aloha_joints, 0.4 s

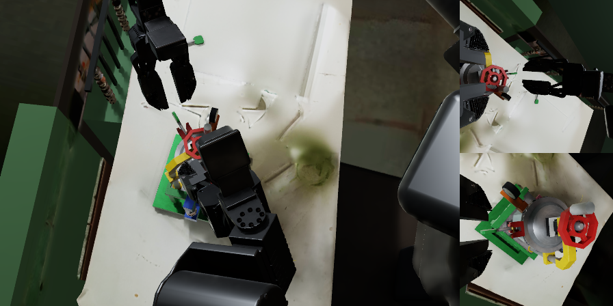R joints 77 -145 -63 -62 -42 -24 78, 506 -138 236, -26 42 -87, 77 63 7, 25. L joints 80 127 104 -129 135 49 45, 391 3 384, 46 -54 -71, -77 -64 0, 25. Camera 304 198 1105, 8 -29 -96, -97 -26 0
[1.392, 2.218, 1.820, -2.255, 2.356, 0.860, 0.778, 0.30, 1.348, -2.537, -1.100, -1.087, -0.725, -0.413, 1.360, 0.31]

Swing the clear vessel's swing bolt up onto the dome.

[1.392, 2.218, 1.820, -2.255, 2.356, 0.860, 0.778, 0.31, 1.390, -2.656, -1.107, -0.896, -0.703, -0.509, 1.456, 0.29]
